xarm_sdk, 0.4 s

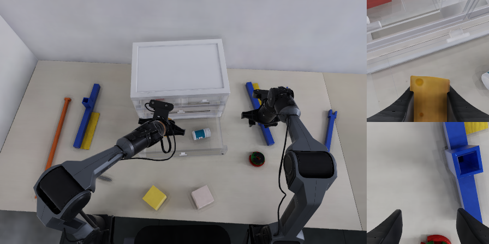R 401 -281 90, 3 1 -100, -3 -100 -1, 53. L 363 75 135, 53 -12 -84, -22 -98 1, 25. Camera 10 -6 937, 41 2 -91, 5 -100 0
right.set_servo_cartesian([400.9, -281.5, 90.3, -179.3, -2.0, -1.6])
right.set_gripper_position(459)
left.set_servo_cartesian([363.3, 74.7, 134.9, 179.6, -32.9, -12.5])
left.set_gripper_position(219)

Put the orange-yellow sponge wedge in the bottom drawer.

right.set_servo_cartesian([408.9, -315.5, 89.0, -180.2, -0.7, 9.3])
right.set_gripper_position(458)
left.set_servo_cartesian([366.7, 95.9, 90.7, 179.8, -32.8, -9.0])
left.set_gripper_position(206)
